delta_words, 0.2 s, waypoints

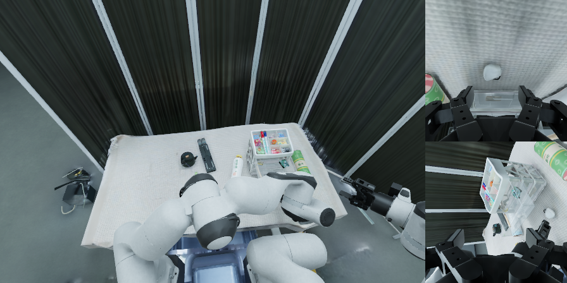R 512 753 364, -63 33 70, 28 94 -19, 85. L 359 976 432, -10 78 62, -99 -1 -14, 62. Camera 1078, -2 77 63, 100 3 0

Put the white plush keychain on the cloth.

R left 1 up 1 tipaway 0 L right 2 down 2 tipaway 0 close 1
